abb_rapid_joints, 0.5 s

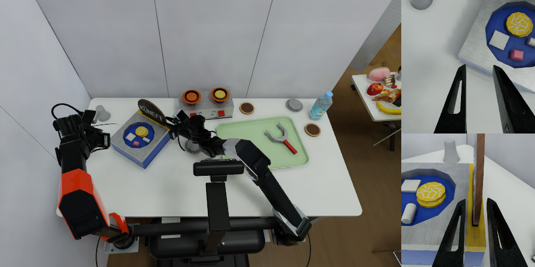R joints 49 139 -94 -41 9 -1, 414 166 129, 54 83 -11, 84 -55 -1, 18. L joints 23 79 -68 33 -23 21, 302 384 195, 70 -9 -71, -13 -99 1, 25. Camera -169 40 955, 53 -2 -85, -1 -100 1
T_ROB_R: MoveAbsJ [48.8,139.4,-93.6,-41.1,8.8,-1.5], vmax, fine, tool0;
T_ROB_R: g_MoveTo 17.9;
T_ROB_L: MoveAbsJ [22.7,79.5,-67.7,33.3,-23.4,20.8], vmax, fine, tool0;
T_ROB_L: g_MoveTo 25.5;

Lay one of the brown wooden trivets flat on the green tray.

T_ROB_R: MoveAbsJ [44.8,128.9,-77.7,-42.5,7.9,-0.2], vmax, fine, tool0;
T_ROB_R: g_MoveTo 18.1;
T_ROB_L: g_MoveTo 26.7;
